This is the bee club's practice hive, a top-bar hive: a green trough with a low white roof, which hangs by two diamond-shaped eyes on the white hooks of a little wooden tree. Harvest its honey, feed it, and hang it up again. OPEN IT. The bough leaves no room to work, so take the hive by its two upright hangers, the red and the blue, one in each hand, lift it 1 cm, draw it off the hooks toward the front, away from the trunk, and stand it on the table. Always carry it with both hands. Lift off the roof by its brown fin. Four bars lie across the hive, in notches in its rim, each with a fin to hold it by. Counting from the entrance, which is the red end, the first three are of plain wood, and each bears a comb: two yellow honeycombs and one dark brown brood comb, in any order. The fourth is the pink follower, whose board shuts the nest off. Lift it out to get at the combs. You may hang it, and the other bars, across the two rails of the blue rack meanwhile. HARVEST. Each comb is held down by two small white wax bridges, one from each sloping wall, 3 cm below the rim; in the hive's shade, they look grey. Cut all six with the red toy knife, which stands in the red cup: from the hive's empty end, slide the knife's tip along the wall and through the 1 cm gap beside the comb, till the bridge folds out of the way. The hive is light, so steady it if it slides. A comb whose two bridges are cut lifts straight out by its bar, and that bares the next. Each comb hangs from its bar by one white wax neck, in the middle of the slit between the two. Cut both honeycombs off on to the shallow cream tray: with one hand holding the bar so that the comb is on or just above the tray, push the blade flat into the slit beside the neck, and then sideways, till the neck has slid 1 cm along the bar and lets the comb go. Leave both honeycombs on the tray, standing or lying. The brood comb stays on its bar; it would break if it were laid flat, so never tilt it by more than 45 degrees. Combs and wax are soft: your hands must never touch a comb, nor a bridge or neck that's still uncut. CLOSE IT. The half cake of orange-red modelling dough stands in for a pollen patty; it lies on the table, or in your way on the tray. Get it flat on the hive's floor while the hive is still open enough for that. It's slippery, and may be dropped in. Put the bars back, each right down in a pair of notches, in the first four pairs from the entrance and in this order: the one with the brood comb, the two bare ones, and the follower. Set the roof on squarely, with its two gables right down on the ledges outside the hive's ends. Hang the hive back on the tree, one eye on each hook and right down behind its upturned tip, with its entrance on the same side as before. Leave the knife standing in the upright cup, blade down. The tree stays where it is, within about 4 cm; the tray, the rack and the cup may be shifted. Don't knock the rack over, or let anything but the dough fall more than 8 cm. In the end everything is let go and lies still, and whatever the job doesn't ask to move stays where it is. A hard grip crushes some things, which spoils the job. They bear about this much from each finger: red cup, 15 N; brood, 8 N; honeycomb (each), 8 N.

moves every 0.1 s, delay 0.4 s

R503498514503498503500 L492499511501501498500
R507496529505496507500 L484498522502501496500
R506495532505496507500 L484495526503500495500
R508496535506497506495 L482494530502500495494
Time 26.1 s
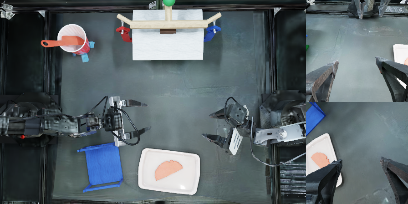C586 R540694240423563510541536584063 L494690248594531511512498401063

R508495535507497506495 L480494531501500495494
R508495535507499506500 L480494532501499495500
R508495536507501504500 L479494532501499496495
R509495536508500503500 L478495532501499497500
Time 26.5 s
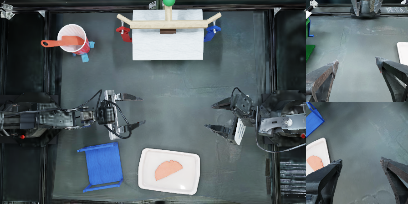C586 R542693248419558510535534587062 L489689254596528509510500400062

R509496535508500502500 L479495532501499497500
R509496537508500501495 L479497532500499498500
R509495537508499501495 L478496532499498498500
R508496535506500500500 L478497531
